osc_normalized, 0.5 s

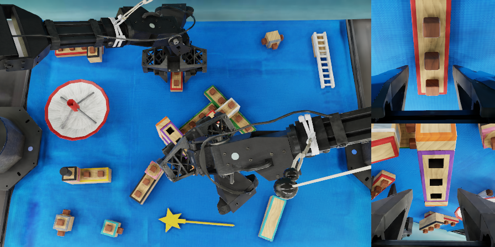R -9 16 140, 33 32 -89, -65 76 3, 44. L 196 42 20, 1 -2 -100, 0 -100 2, 43. Camera -174 -5 791, 30 2 -95, 2 -100 -2

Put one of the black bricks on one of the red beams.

[0.000, 0.000, 0.000, 0.000, 0.000, 0.000, -0.26, -0.006, 0.011, 0.158, 0.000, 0.000, 0.000, -0.26]
